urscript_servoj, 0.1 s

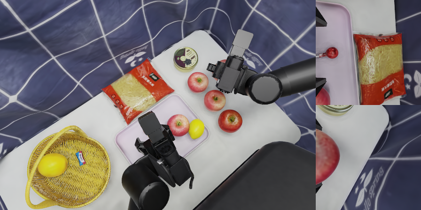R joints -30 -72 75 -130 -113 -39 -83, 322 -365 97, 27 -42 -87, -85 -52 -1, 77. L joints 3 12 -43 -126 61 53 79, 295 -19 92, 59 -6 -81, -10 -100 0, 79. Camera 168 45 832, 25 -19 -95, -60 -80 0
servoj([-0.5225, -1.2632, 1.3081, -2.2610, -1.9697, -0.6788, -1.4538]) # right
rq_move(72) # right
servoj([0.0605, 0.2115, -0.7569, -2.1963, 1.0688, 0.9204, 1.3725]) # left
rq_move(66) # left

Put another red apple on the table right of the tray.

servoj([-0.5096, -1.2429, 1.3090, -2.1625, -2.0244, -0.6679, -1.3704]) # right
rq_move(111) # right
servoj([0.0561, 0.2163, -0.7610, -2.1954, 1.0701, 0.9167, 1.3733]) # left
rq_move(65) # left
